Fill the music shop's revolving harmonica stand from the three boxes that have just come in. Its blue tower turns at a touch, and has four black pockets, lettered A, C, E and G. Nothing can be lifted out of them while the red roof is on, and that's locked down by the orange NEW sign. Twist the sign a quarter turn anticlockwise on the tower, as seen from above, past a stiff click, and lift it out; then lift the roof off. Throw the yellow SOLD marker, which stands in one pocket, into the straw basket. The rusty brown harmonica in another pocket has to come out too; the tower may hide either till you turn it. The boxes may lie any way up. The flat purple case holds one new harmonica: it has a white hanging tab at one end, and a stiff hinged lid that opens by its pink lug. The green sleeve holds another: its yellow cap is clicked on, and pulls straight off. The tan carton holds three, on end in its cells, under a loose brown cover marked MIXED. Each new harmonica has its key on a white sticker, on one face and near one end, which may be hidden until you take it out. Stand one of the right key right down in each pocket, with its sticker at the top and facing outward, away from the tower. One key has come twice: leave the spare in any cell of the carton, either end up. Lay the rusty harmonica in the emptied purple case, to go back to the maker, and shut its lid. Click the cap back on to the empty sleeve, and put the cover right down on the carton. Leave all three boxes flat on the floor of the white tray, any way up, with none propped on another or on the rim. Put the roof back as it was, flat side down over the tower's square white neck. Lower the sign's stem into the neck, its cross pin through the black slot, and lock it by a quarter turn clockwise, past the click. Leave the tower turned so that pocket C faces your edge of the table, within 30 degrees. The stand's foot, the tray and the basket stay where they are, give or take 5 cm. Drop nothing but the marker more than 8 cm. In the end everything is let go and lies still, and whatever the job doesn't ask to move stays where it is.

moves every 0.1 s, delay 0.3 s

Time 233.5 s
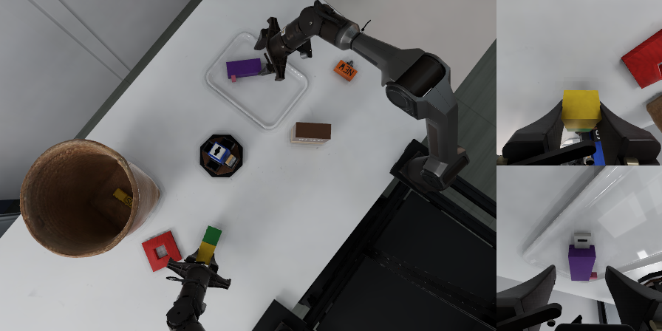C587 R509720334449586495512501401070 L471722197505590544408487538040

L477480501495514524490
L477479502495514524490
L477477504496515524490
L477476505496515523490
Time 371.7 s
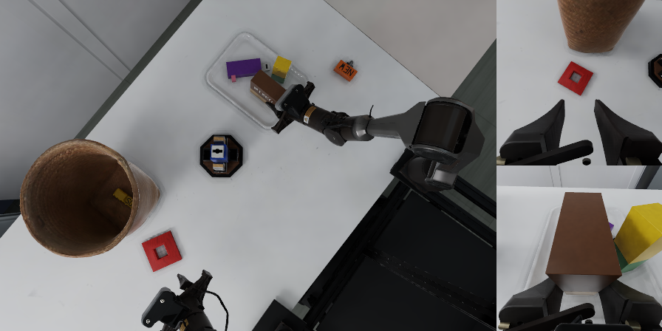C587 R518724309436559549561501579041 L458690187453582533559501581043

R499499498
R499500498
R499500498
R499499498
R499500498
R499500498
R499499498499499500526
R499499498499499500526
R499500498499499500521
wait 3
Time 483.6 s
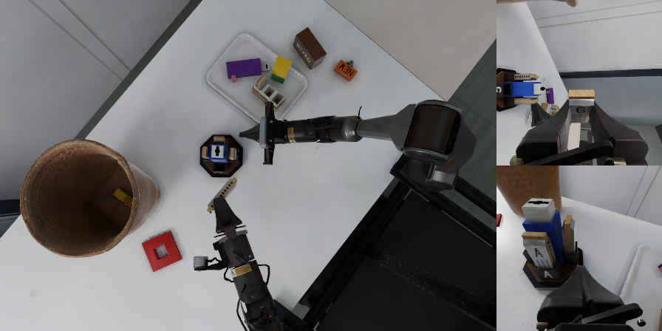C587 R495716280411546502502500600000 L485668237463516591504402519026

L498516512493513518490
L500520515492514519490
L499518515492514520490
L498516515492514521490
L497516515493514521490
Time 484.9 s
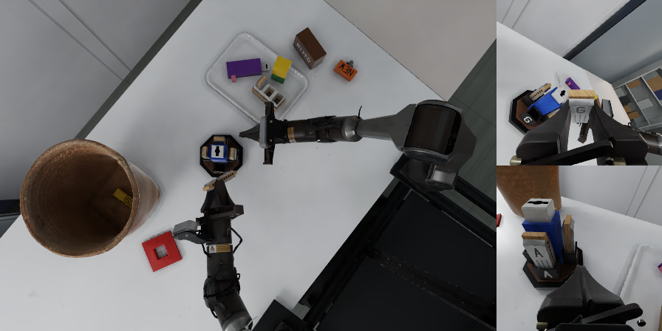C587 R496716281411546502502500600000 L482682247493524597564427523026

L495520512492514520490
L494521512492513520490
L493521512492512520490
L493522512491512521490
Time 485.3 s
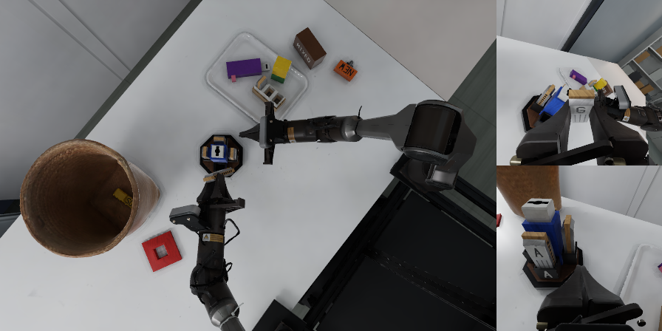C587 R496716281411546502502500600000 L481687251503531595582445515026

L492521511491511520490
L494517508493508515490
L495516505495505510490
L496515504497502506490
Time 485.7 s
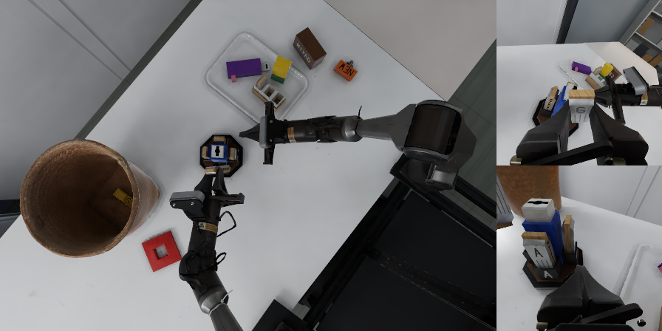C587 R496716281411546502502500600000 L480692255511539591593464504026

L495515504497501505490
L495515504498501505490
L496513505498500505490
L496513505498500504490
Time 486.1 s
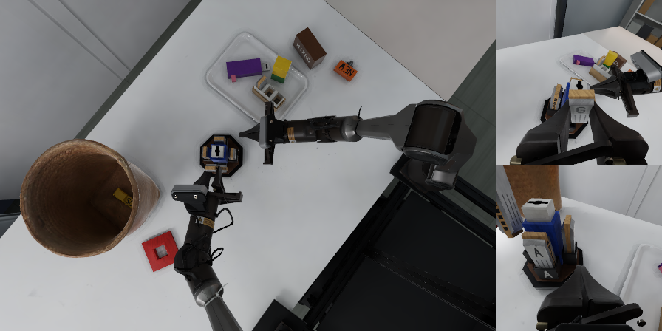C587 R496716281411546502502500600000 L479696256514544589597474498026

L496512505498500504490
L496509504
L497506504
L497504504
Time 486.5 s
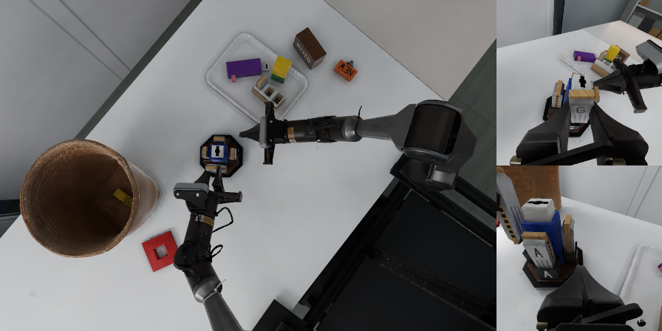C587 R496716281411546502502500600000 L479699256514546588597478496026

L497503503
L497504503
L497504503
L497504503
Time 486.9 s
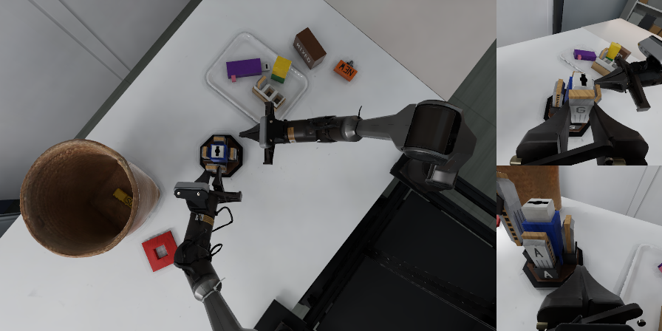C587 R496716281411546502502500600000 L479700256514547587598479496026

L497504503
L497504503
L497503503
L498501502
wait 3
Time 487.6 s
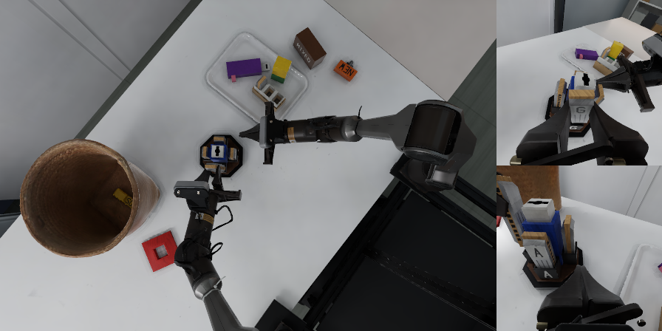C587 R496716281411546502502500600000 L478701257513547587598480497026

L502498500499500507490
L505496500497499514490
L507493499496499519490
L508491498496499521490
L508492496496499522490
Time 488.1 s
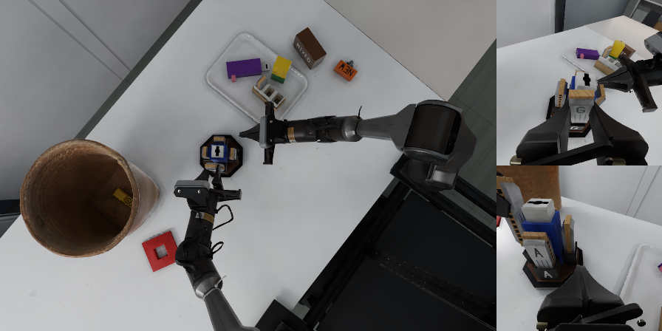C587 R496716281411546502502500600000 L478701257511549587599484497026

L507493496496499522490
L505499496497499516490
L502504496497499511490
L501507496498499507490
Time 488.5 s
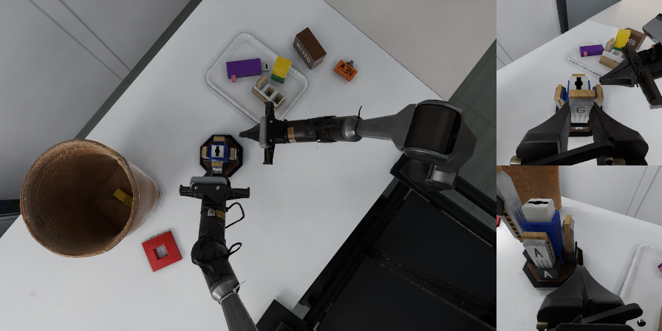C587 R496716281411546502502500600000 L481699258498553585600508497026

L501508496498500506490
L502507497499500505490
L502505497499500503490
L502504497
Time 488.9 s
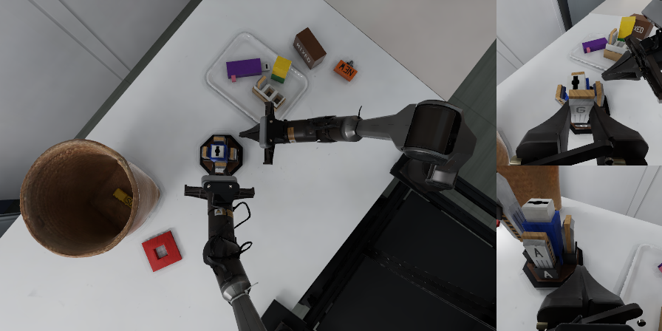C587 R496716281411546502502500600000 L482699257491555583598521497026

L501504497
L502504497
L502503497
L502503497
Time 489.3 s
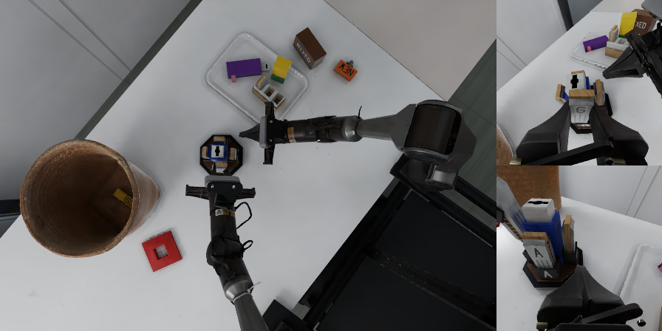C587 R496716281411546502502500600000 L482700257489555583597525497026

L502504497
L502503497
L502503497
L502503497
L502503497
L502503497
L502503497
L502503497
L502503498
L501501499
hold
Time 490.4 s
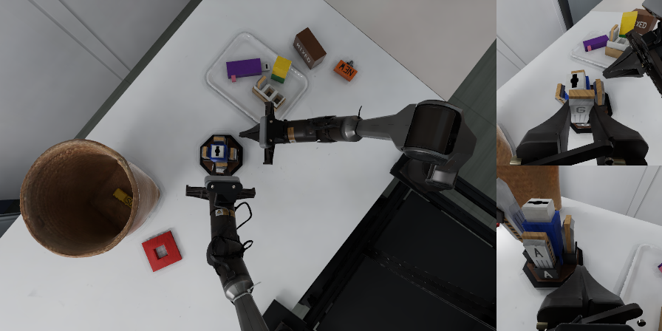C587 R496716281411546502502500600000 L482700257489555583597524497026

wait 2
L501500501505502499490
L502500502509503498490
L502500503508503499490
L499499502506501499490
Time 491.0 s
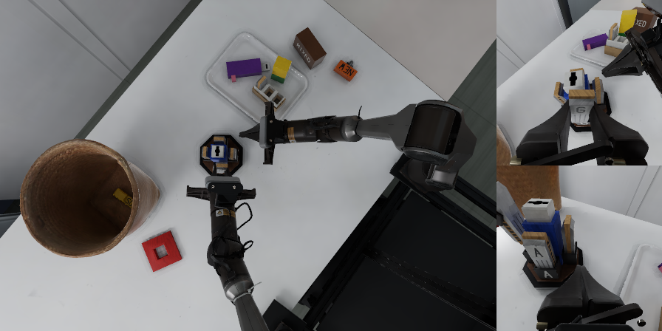C587 R496716281411546502502500600000 L483701257489555583597524497026

L497498501503499499490
L497498500
L497499500
L498499500
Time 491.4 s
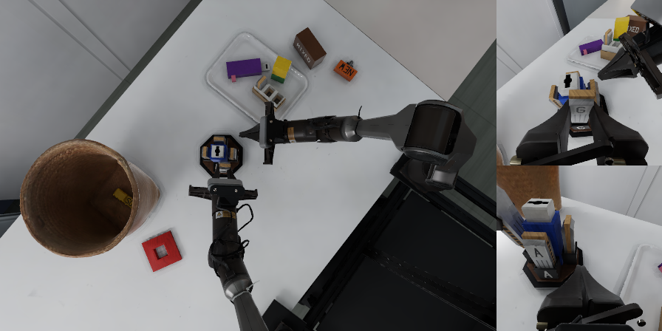C587 R496716281411546502502500600000 L484701257492550586597524495026

L498499500
L498499500
L498499500
L498499500
L498499500
L498499500
hold
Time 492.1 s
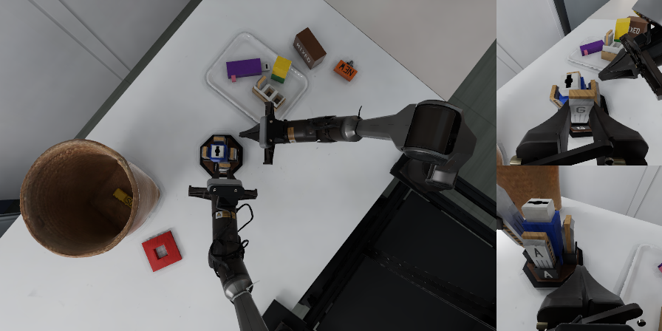C587 R496716281411546502502500600000 L484701257492550586597523496026

hold
hold
hold
hold
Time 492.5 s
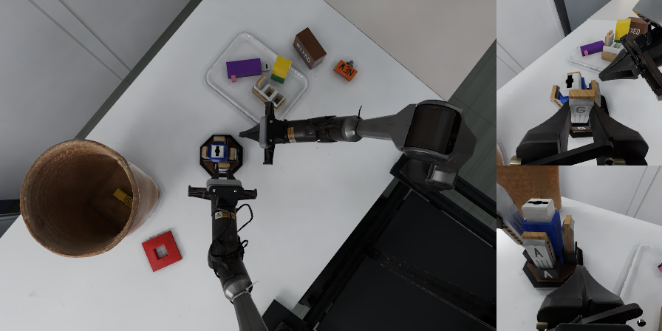C587 R496716281411546502502500600000 L484701257492549587597523496026

hold
hold
L499504500501501500490
L498508500
L498509500
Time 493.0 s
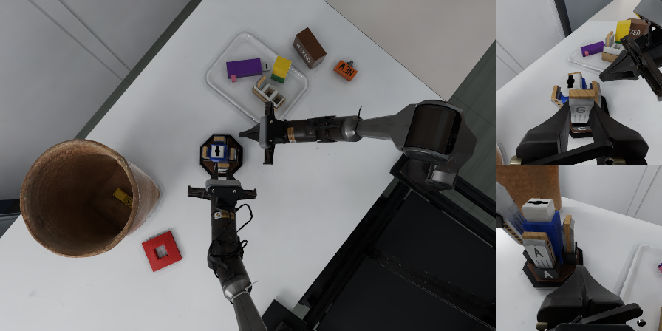C587 R496716281411546502502500600000 L484701258492549587597523496026

L499509500
L499507500
L500507500
L500504500
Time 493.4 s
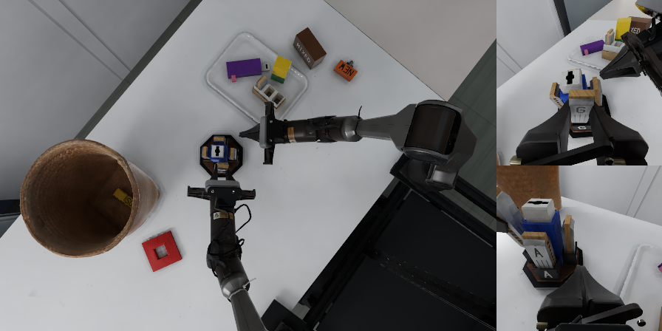C587 R496716281411546502502500600000 L483703257493549587597522496026

hold
L502500500
L503500499
L503501499500501499490
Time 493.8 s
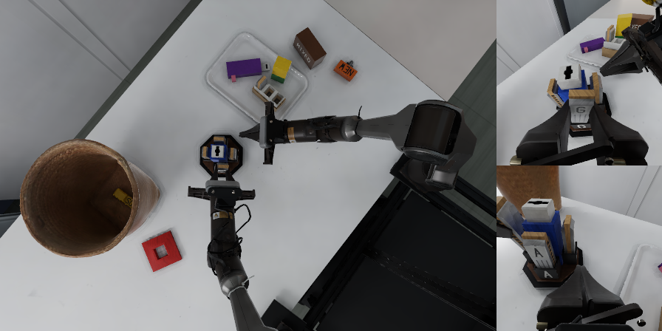C587 R496716281411546502502500600000 L483705257493548587597523496026

L503502499500501498490
L501502499500501496490
L499504499499501494490
L498505500499501492490
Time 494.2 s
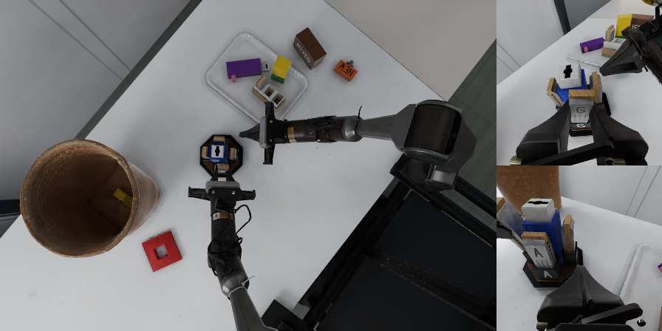C587 R496716281411546502502500600000 L483706257493548587597522496026

L497507501499501491490
L496509501498501490490
L496509502498501490490
L496510501498501491490
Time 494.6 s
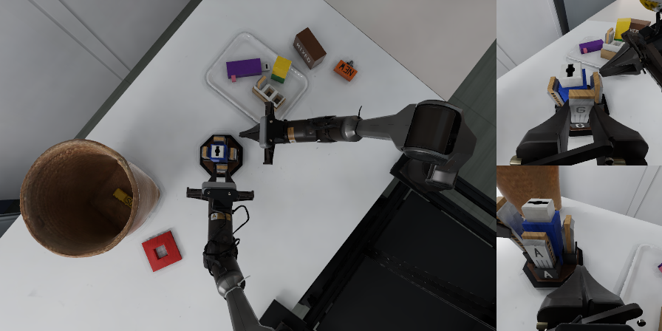C587 R496716281411546502502500600000 L483706257496548588599516496026

L496511501497501491490
L497510500497500494490
L498507499498500497490
L500504499
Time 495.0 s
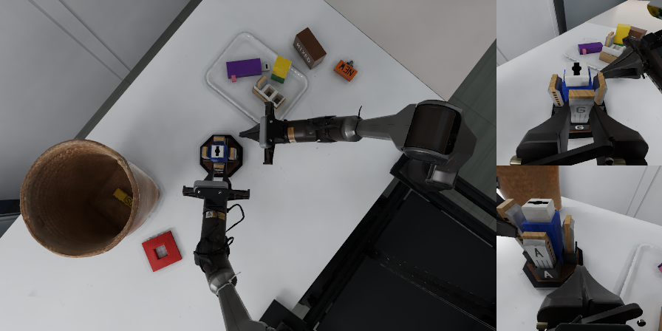C587 R496716281411546502502500600000 L481707258502547588600505495026

L500504499
L500504499
L500504499
L500504499
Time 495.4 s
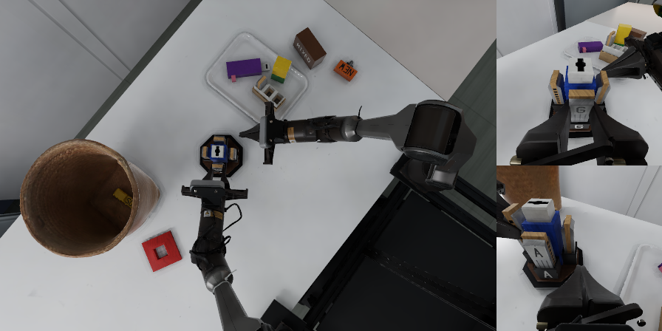C587 R496716281411546502502500600000 L480709258504548588600500496026

L500504499
L500504499
L500504499
L500504499
L500504499
L500503499
L500503499
L500503499
R511493508500505500540 L500505500
R521487517500509499540 L500507500
R528484524500512499540 L500508500
R531485529500514499526 L500507501
R534488529500514498512 L500508501
R534491529500514498500 L500507501
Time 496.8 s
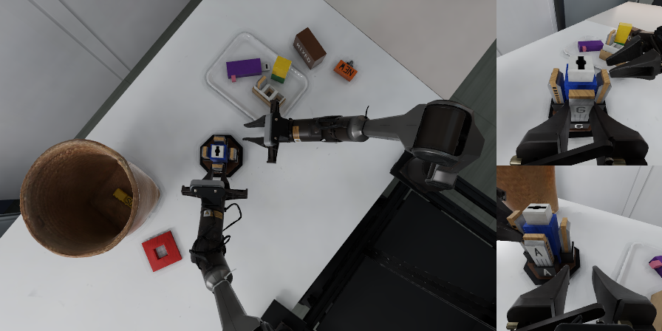C587 R499712283411546506507501600039 L480710258504548587600500495026

R534493529500514498500 L500505501
R535495529500515498500 L500503501
R535496529500515498500
R535498530500515497500 L500500500499500500517
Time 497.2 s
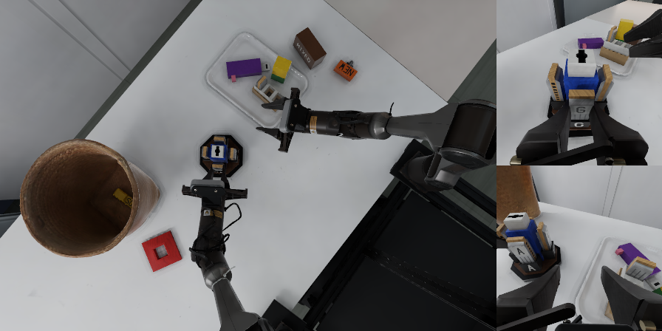C587 R510707292413546519522501597058 L480712258504549587600500495026

R536500530499515497500 L500500501499500500517
R536502529499514498500 L500500501499500500514
R536505529499514498500
R536506529500515498500
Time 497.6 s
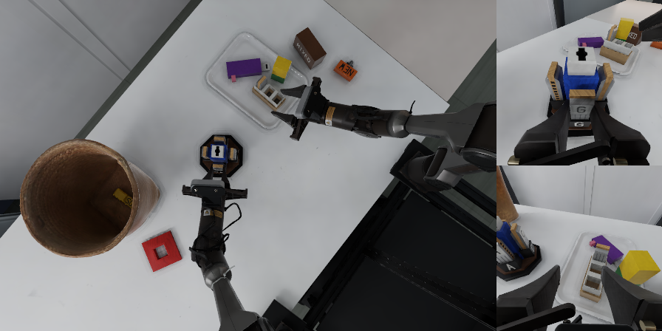C587 R523704303419547535540501592058 L481712258505549587600500495041

R535505529500515499500
R535506529501514499500 L499496495
R534507529501514499500 L499493490
R534508529501514499500 L499491485
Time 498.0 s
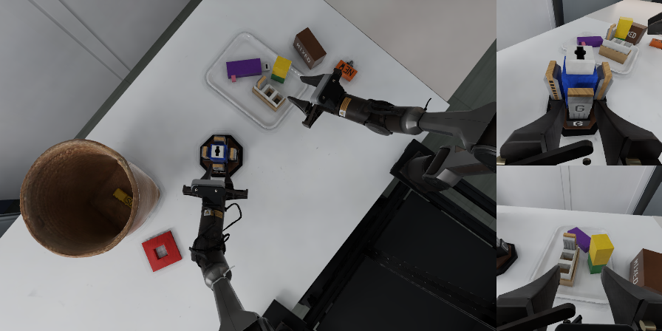C587 R533706311426549546553502585058 L481713258505549587600500494042

R532511527500514499500 L499489483
R530514524500512499500 L500489484
R526517520499510498500 L501490486
R521516517499508498500 L502490489
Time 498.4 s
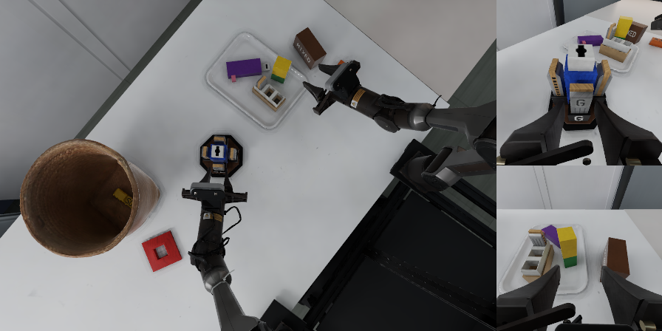C587 R544707321434548557566501575058 L480712255504550586600500495042

R516514513499507498500 L502491491
R510513511500505499500 L502493495
R506513510500504498500 L503494497
R504512509500503498500 L503495498
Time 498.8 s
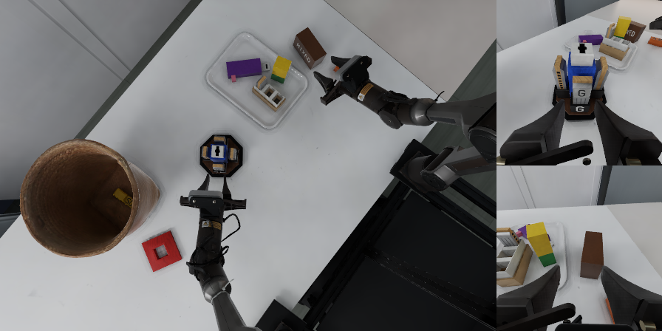C587 R552710328441548564574501567058 L480710251504551586600500495042

R503511509 L503495498
R501509510 L503495499
R500508511500502499500 L502495499
R499508511 L502495499
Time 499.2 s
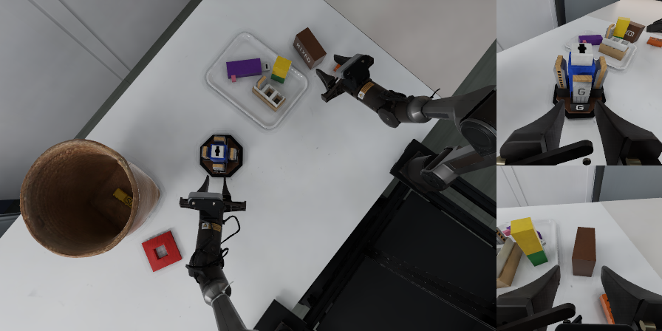C587 R554713330444549566577501564058 L480709250504551586600500495042

R498506508 L502495499
R499504505 L502495499
R498503503 L503495499
R498503503 L502496499
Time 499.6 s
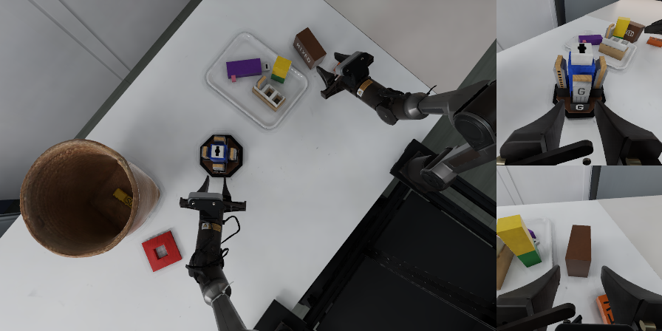C587 R555715333445550568578501563058 L480709250504551586600500495042

R498503503 L502498499
R498503503
R499503503
R499502502
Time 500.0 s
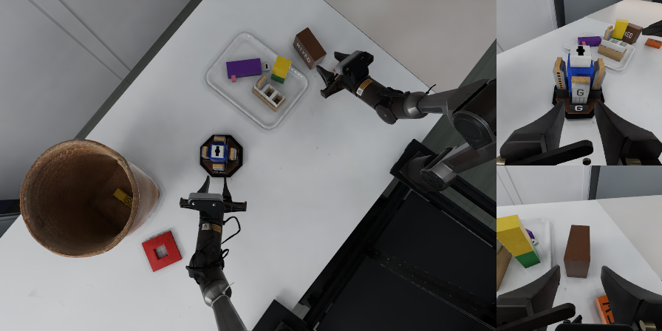C587 R555715333446550568578501562058 L480708250504550587600500495042

hold
hold
hold
hold
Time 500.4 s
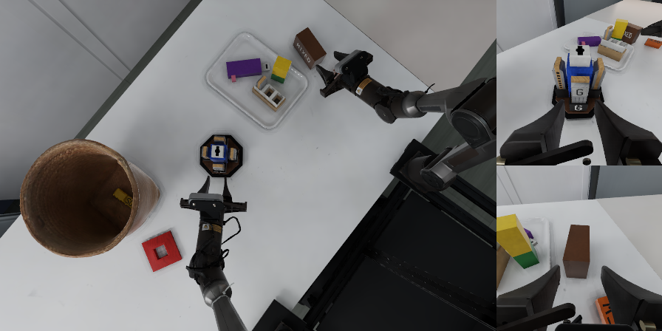C587 R555716334446550568578501562058 L480708250505550587600500495042

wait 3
R495504502500503500500
R490508505499506500500
R488510507499507501500
R489510508499507501500
R493507505499505500500
R494505506
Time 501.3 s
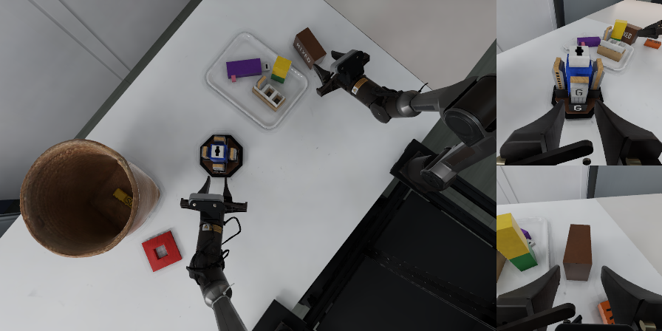C587 R553717335448550569580500560058 L480708250505550587600500495042

R495505506
R495506505
R497505502
R497505502
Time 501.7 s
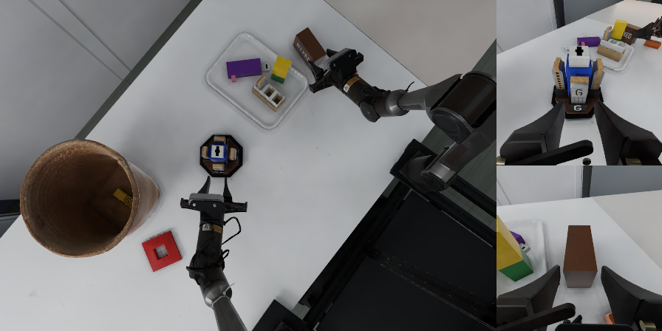C587 R550720338451550572583501556058 L480708250505550587600500495042

R497506503
R497507504
R497506504
R499504502
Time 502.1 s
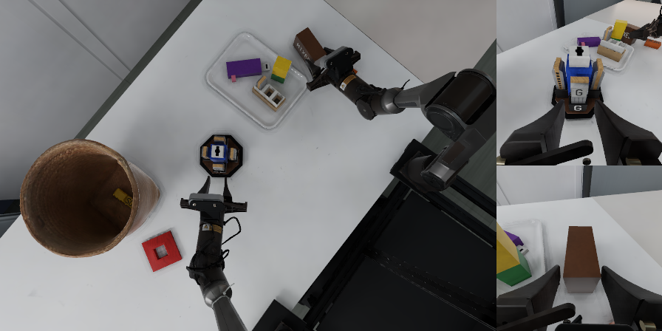C587 R549721339451550572583501556058 L480708250505550587600500495042

R500503501
R501503500
R501503499
R501502499
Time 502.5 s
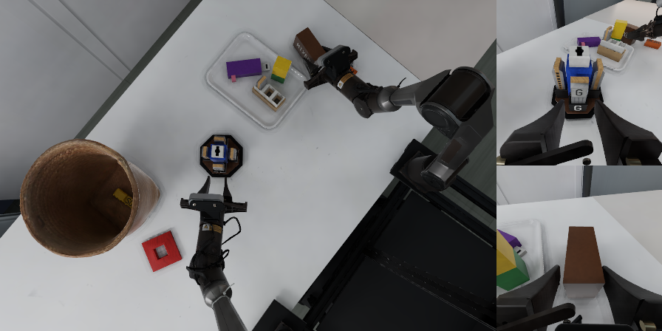C587 R547722341451549572583501556058 L480708250505550587600500495042

R501502499
R502502499
R501502499
R502502499
R501502499
R501502499
R501502499
R501502499
R501502499
R501502499
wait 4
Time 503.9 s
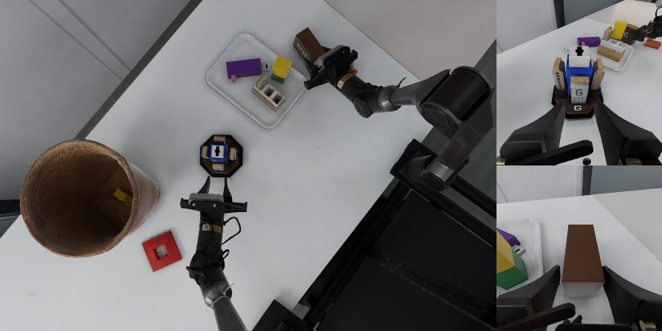C587 R548722341452550572583501555058 L480708250505550587600500495042

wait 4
R500500500500500500460
R500500500500499500460
R500500500500499500460
R500500500500500500460
R500500499500500501460
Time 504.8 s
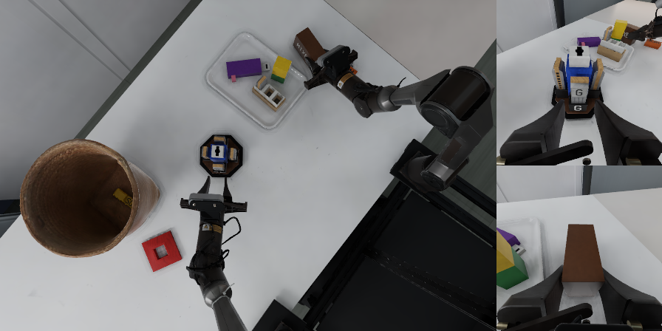C587 R548723341452551572583500556042 L480708250505550587600500495042

R500500499500500500460
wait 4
R500487499
R500474499
R499454490500497501490
R498439484501494501490
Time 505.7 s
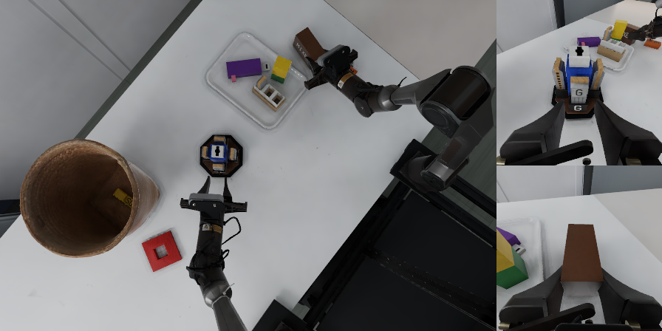C587 R548722341451551571583500556041 L480708250505550587600500495042

R498434473502490501490
R497437465502487500490
R497459466502487499490
R497480471501489499490
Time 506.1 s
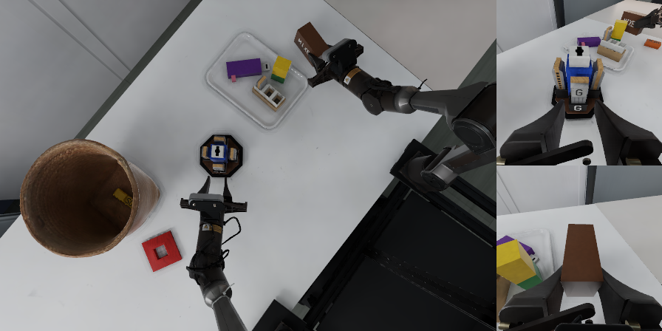C587 R547708337448551569581502559041 L480708250505550587600500495042

R497493477501491499490
R497496481501493500490
R497495485501494501490
R497494487501495501490
